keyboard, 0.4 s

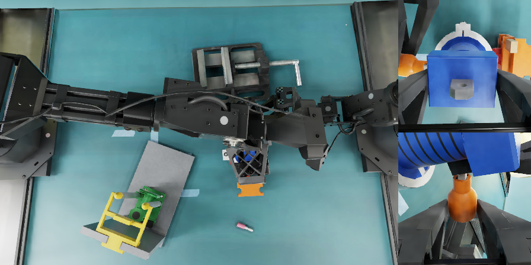R 100 589 165, -96 30 0, -28 -91 30, 25. L 98 545 94, 27 96 1, 6 -1 -100, 58. Camera 673, -2 97 23, 100 2 0

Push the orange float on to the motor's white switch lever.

R> s1 x11 L> f1 x12
